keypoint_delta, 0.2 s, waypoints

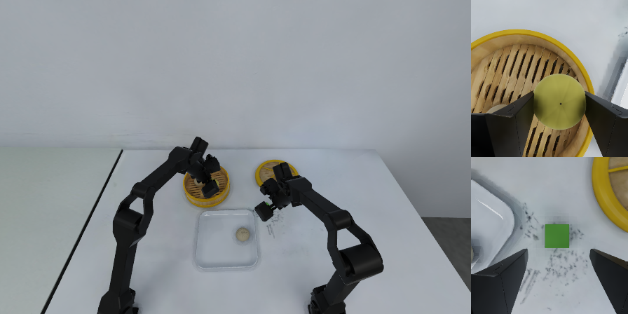R 134 760 442, -22 93 29, 80 0 60, 64. L -111 739 538, 37 91 17, 43 0 -90, 46. Camera 836, -1 73 68, 100 1 0

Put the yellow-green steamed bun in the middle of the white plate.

R500500500505501502497501497 L501499494502500498498499506
